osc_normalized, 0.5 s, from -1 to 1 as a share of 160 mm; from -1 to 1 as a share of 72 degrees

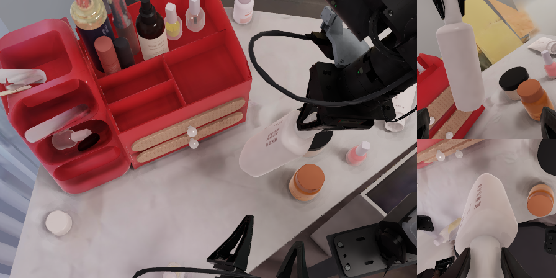R 160 -163 252, 4 40 -91, -11 -91 -40, 25. L 38 -86 163, 84 -55 -2, -47 -71 -53, 90. Camera -39 24 829, 34 -8 -94, -23 -97 0

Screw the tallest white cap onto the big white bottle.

[0.364, -0.279, -0.023, -0.151, -0.006, -0.051, 1.00, 0.003, 0.006, 0.001, -0.002, -0.003, 0.009, -0.83]
